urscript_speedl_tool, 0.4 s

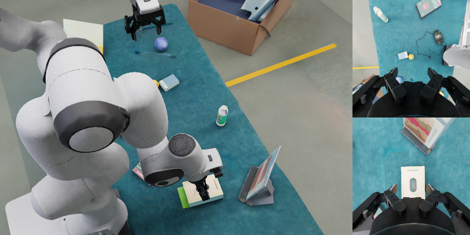R 94 1007 399, 24 97 6, 25 0 -97, 85. L -109 757 882, 1 100 0, -93 1 -37, 85. Camera 1080, 0 83 56, 100 0 0

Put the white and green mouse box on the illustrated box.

speedl(in_tool([0.000, 0.010, -0.002, 0.00, 0.00, -0.01]), a=5) # right
rq_move(0) # right
speedl(in_tool([0.000, 0.000, 0.000, 0.00, 0.00, 0.00]), a=5) # left
rq_move(0) # left
